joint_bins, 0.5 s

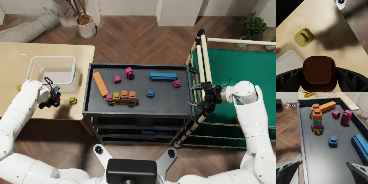R joints -16 -16 19 -77 47 9 78, 458 -283 295, 19 77 -61, 98 -21 4, 67. L joints -26 -20 49 -79 7 -24 -50, 467 470 147, 26 3 -97, -81 56 -20, 42. Camera 8 -3 1199, 45 0 -89, 4 -100 3

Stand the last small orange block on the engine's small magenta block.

128 128 128 128 128 128 128 233 143 112 96 135 70 139 90 0
